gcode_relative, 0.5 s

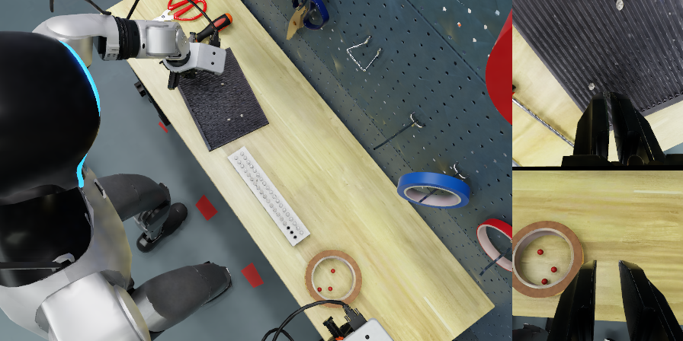R 264 -324 102, 70 7 -71, 10 -99 -1, 17. L 270 266 25, 16 5 -99, -63 -76 -14, 5. Camera 144 -193 873, 15 23 -96, 85 -53 0

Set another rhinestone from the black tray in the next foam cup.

T1 G91 G1 X0.0 Y0.0 Z0.0 A0.0 B0.0 C0.0 S16.6
T2 G91 G1 X-2.3 Y-105.3 Z22.5 A-9.8 B-3.9 C-9.4 S0.0
